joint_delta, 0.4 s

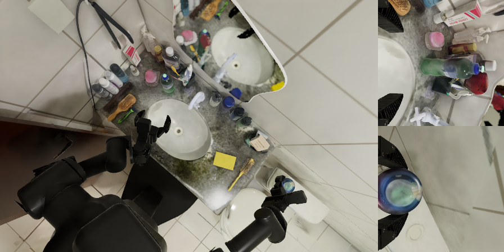R joints -9 -21 -10 -74 -31 40 -14, 499 -499 -50, 59 -29 -75, -44 -90 1, 79. L joints 30 23 -16 -139 41 27 67, 333 250 117, 70 38 -60, 48 -88 0, 105. Camera 317 25 1070, 7 7 -100, 65 -76 -1

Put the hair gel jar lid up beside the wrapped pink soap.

R524497481423482547477459 L500500500500500500500499
